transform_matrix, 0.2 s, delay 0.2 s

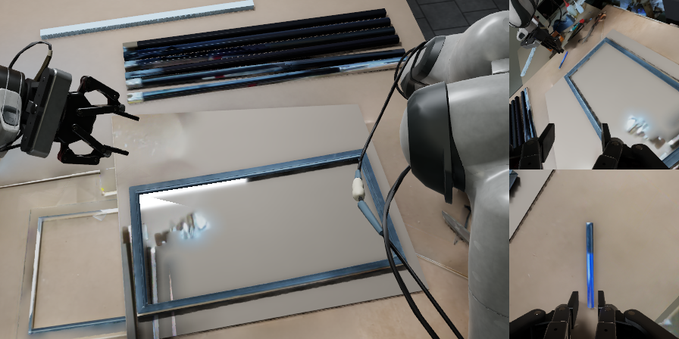R 564 -492 50, -1 1 -100, 58 -81 -1, 25. L 554 148 292, -2 -79 -62, -71 45 -54, 57. Camera -8 44 986, 54 -11 -83, -19 -98 0
right matrix: 0.814 0.581 -0.012 0.564 0.581 -0.814 0.006 -0.492 -0.006 -0.012 -1.000 0.050; gripper: 0.025
left matrix: -0.701 -0.713 -0.022 0.554 -0.427 0.445 -0.787 0.148 0.571 -0.542 -0.617 0.292; gripper: 0.057

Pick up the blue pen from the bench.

right matrix: 0.814 0.581 -0.010 0.563 0.581 -0.814 0.006 -0.493 -0.005 -0.011 -1.000 0.040; gripper: 0.026
left matrix: -0.701 -0.713 -0.023 0.554 -0.428 0.446 -0.786 0.148 0.571 -0.541 -0.617 0.292; gripper: 0.056
